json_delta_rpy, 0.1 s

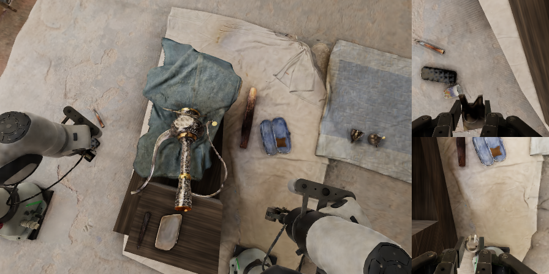R 247 -420 401, 5 4 -100, 2 -100 -4, 23. L 266 206 219, -2 2 -100, -36 -93 -1, 36. Camera 277 -207 1045, 16 5 -99, 27 -96 0

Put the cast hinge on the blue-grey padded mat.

{"right": {"position": {"x": 20.3, "y": -13.7, "z": -15.9}, "grip": 0.00}, "left": {"position": {"x": -16.0, "y": -13.2, "z": 20.7}, "rotation": {"roll": -0.1, "pitch": -0.1, "yaw": 1.1}, "grip": 0.00}}
